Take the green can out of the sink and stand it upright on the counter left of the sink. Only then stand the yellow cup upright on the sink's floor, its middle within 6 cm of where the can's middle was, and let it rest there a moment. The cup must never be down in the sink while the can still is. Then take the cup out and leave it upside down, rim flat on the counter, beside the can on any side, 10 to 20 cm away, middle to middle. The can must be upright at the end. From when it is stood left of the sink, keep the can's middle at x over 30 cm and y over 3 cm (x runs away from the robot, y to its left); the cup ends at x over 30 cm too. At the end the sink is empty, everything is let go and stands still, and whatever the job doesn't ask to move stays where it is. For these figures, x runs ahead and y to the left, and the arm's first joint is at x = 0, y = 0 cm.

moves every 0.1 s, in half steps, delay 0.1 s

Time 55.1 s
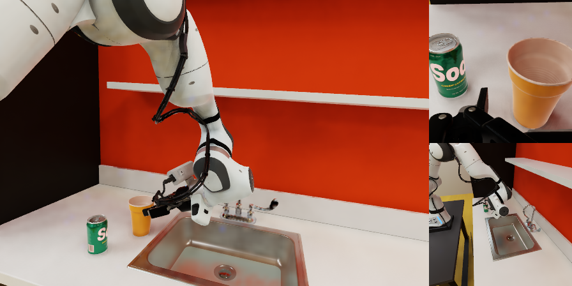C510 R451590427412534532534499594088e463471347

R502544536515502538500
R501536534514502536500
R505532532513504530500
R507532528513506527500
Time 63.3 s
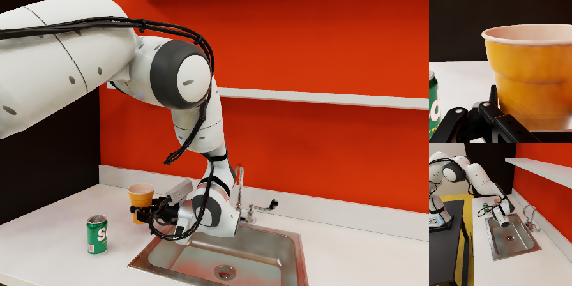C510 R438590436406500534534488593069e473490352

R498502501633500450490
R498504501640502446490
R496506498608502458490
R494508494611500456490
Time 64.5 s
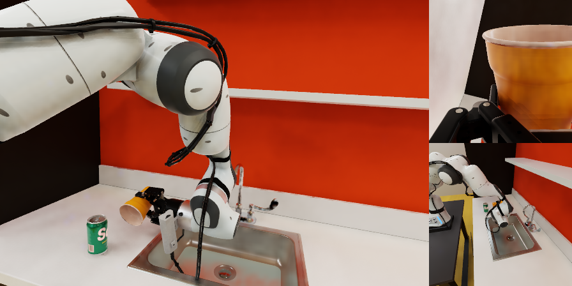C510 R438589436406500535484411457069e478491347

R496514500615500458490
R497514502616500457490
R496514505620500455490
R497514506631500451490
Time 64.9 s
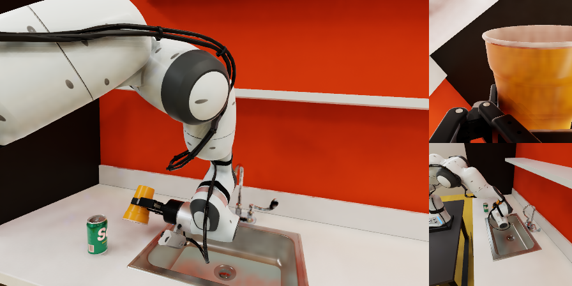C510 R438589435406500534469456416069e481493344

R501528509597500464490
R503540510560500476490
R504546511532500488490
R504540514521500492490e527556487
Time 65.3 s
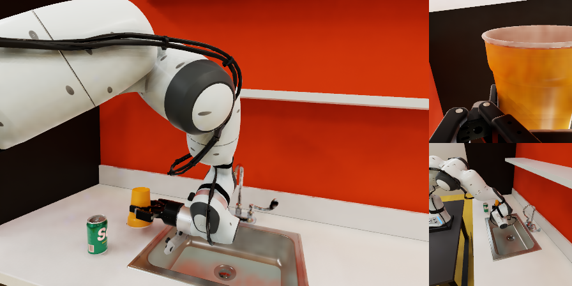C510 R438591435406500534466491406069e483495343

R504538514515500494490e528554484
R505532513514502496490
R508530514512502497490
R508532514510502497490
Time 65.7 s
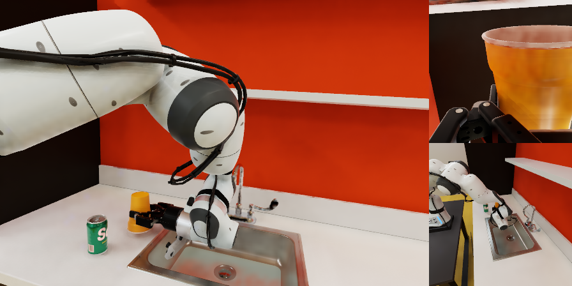C510 R438595435406500534466495406069e486500342

R505532513510502497490
R504532514510502497490e520548483
R503526512510500497490e520544483
R504520514510502497490
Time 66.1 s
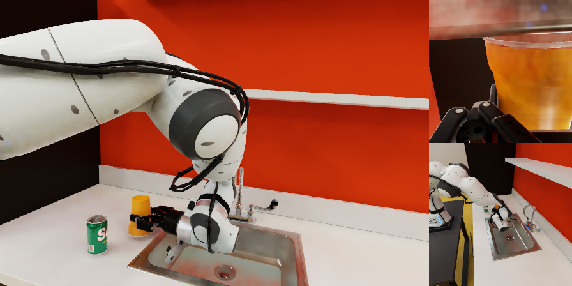C510 R438598435406500534466495406069e487503341

R506514515508502498490
R506512515507502496490
R504510514507500496490
R504508514507500496490
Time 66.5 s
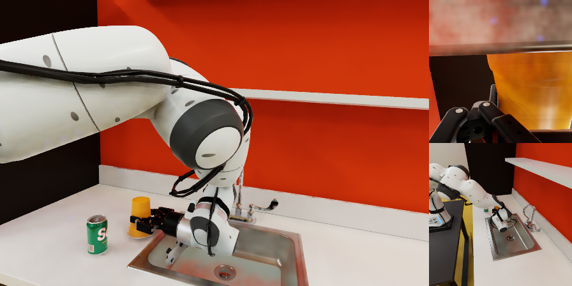C510 R438599435406500534466496406069e488505340

R503508512505500497490
R502506508
R501506502
hold
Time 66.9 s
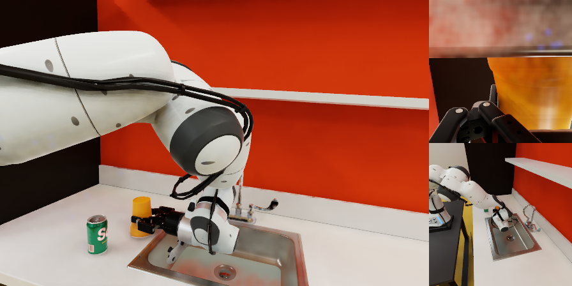C510 R438600437406500534466499406069e489507340

hold
hold
R499500498502500499519
R499500498502500499519
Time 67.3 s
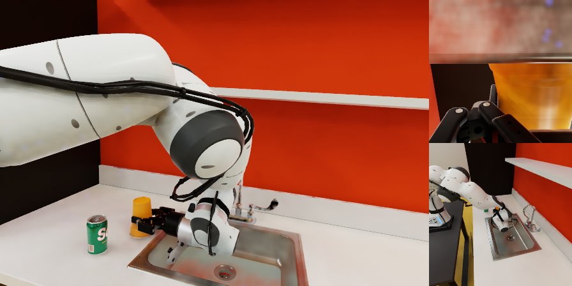C510 R438600437406500535465499406069e489508339

R499500498502500499519
R499500498500500500512
hold
hold
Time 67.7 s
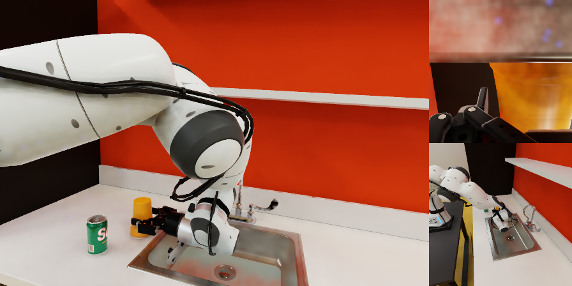C510 R438600437406500535465500406088e489507339

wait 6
R514496492498500497500
R530494487498500492500
R556486477495500484500
R579476468490500476500e505432465
R569474471490498476500e505434465
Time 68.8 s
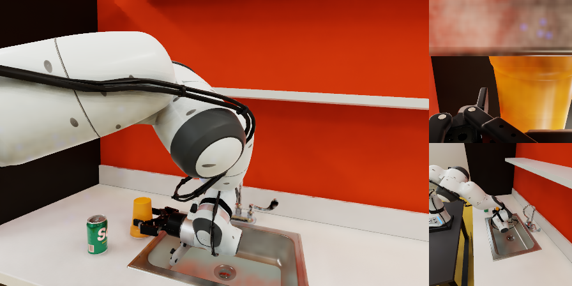C510 R442600436406502535465500406088e489506338

R566464471485498467500
R557456471481498460500
R552452470478498455500
R551446468475498450500
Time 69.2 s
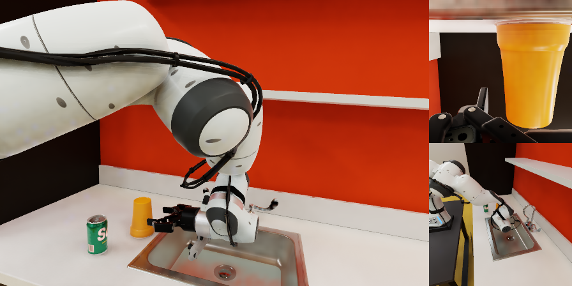C510 R454598433408517535464502407088e489497334

R547450466477498453500
R542456464479498457500
R526472469482500469500
R513486474486500480500
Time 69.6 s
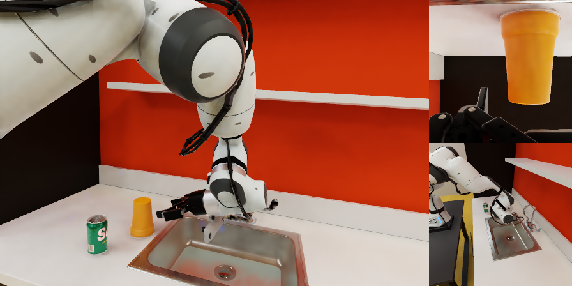C510 R461591431414538533465502406088e484482332

R501496481489500490500
R496502486492500493500
R498504489493500495500
R500502493493500495500
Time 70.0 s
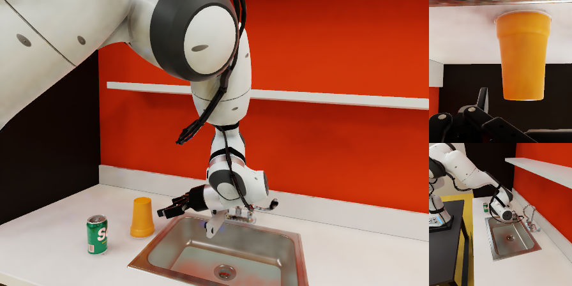C510 R462590428416543532465502406088e482477331

R500496496494500497500
R501494497
R499494498
hold
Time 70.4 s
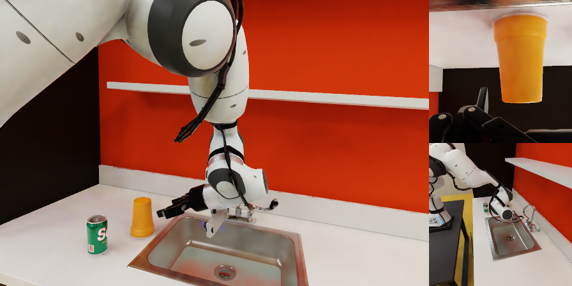C510 R462590428416545531465500406088e481476331

hold
hold
hold
hold
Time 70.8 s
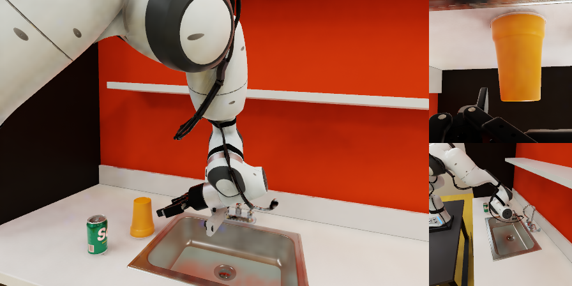C510 R462590428416546531465499406088e480475331

hold
R502500503
R502500503
R502500503
R502500503
R502500503
hold
R502500503
R502500503
R502500503
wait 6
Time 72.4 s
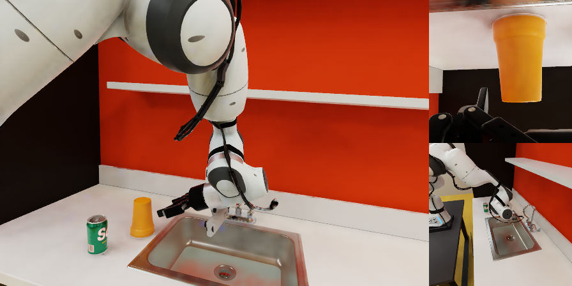C510 R462590428416545531465499406088e480475331

hold
hold
hold
hold
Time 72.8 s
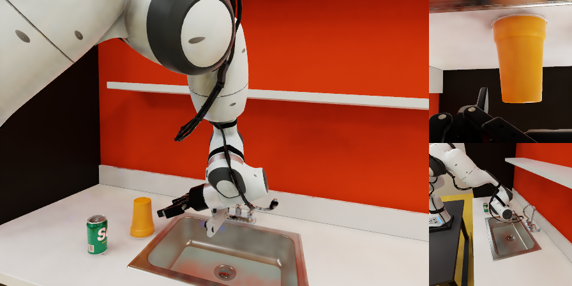C510 R462590428416545531465499406088e480476331

hold
hold
hold
hold
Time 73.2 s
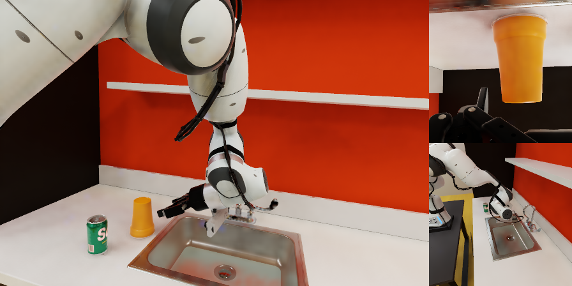C510 R462590428416545531465499406088e480476331

done
